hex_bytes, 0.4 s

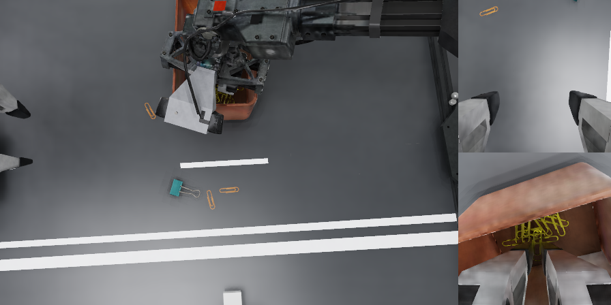R -12 653 254, 1 100 0, -96 1 28, 6. L -259 530 134, 50 86 6, 14 -1 -99, 56. Camera 714, 1 98 21, 100 -1 0

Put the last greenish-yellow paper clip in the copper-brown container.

7FE801807800800800FFF800800800800800800000
